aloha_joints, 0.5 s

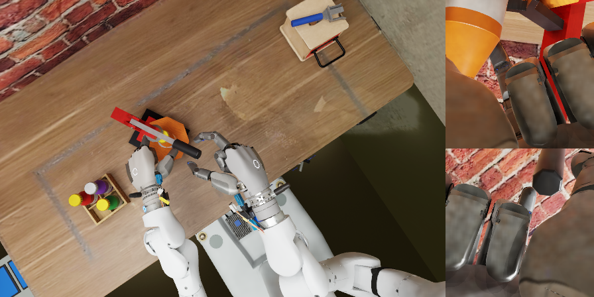R joints -61 3 -48 -141 -63 -67 1, 511 16 334, 65 61 -46, -66 75 5, 41, tips -69 -136 233, -65 -187 234, -33 -144 134, -12 -146 130, 7 -153 122. L joints 55 13 14 -111 52 21 -23, 608 74 129, 27 -58 -76, 91 42 1, 40, tips -58 139 219, -58 191 221, -24 149 122, -4 151 119, 16 156 110. Camera 450 -7 979, 6 -5 -100, -55 -83 1
[0.960, 0.218, 0.250, -1.945, 0.915, 0.365, -0.408, 0.41, -0.058, 0.139, 0.219, -0.058, 0.191, 0.221, -0.024, 0.149, 0.122, -0.004, 0.151, 0.119, 0.016, 0.156, 0.110, -1.060, 0.044, -0.838, -2.453, -1.107, -1.162, 0.021, 0.43, -0.069, -0.136, 0.233, -0.065, -0.187, 0.234, -0.033, -0.144, 0.134, -0.012, -0.146, 0.130, 0.007, -0.153, 0.122]

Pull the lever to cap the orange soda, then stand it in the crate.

[0.921, 0.226, 0.234, -1.890, 0.890, 0.338, -0.407, 0.29, -0.058, 0.139, 0.219, -0.058, 0.191, 0.221, -0.024, 0.149, 0.122, -0.004, 0.151, 0.119, 0.016, 0.156, 0.110, -1.087, 0.103, -0.806, -2.392, -1.114, -1.088, 0.015, 0.45, -0.068, -0.137, 0.233, -0.065, -0.186, 0.234, -0.033, -0.144, 0.134, -0.012, -0.146, 0.130, 0.007, -0.153, 0.122]
